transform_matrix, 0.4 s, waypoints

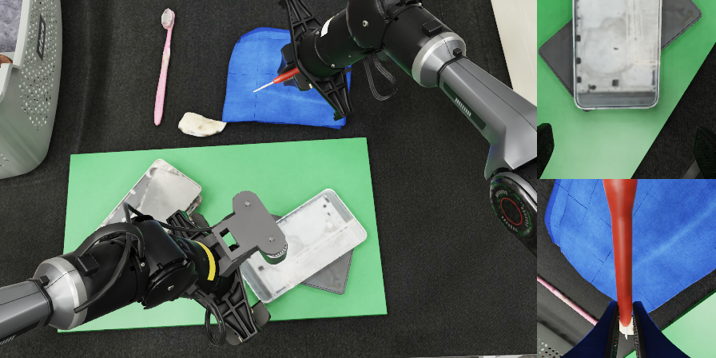R 474 -40 87, 26 42 -87, -82 -38 -43, 9. L 200 46 80, 16 -28 -95, -87 -50 0, 97. Camera -4 -6 854, 39 1 -92, -6 -100 -3
right matrix: 0.507 -0.822 0.260 0.474 -0.826 -0.377 0.418 -0.040 -0.246 -0.427 -0.870 0.087; gripper: 0.009
left matrix: 0.472 -0.867 0.157 0.200 -0.822 -0.498 -0.276 0.046 0.318 0.001 -0.948 0.080; gripper: 0.097

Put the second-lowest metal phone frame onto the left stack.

right matrix: 0.294 -0.935 0.199 0.510 -0.875 -0.179 0.450 -0.016 -0.385 -0.307 -0.870 0.045; gripper: 0.000
left matrix: 0.485 -0.860 0.162 0.199 -0.814 -0.511 -0.276 0.048 0.320 0.001 -0.947 0.084
